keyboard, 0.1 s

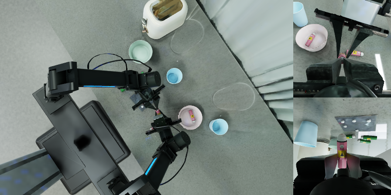R 57 1009 -10, -26 50 82, -92 13 -37, 17. L 43 982 13, 42 68 -60, -81 -1 -59, 4. Camera 1131, 0 100 6, 100 0 0

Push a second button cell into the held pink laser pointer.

R> x17 L> a4 r5 w4 x1
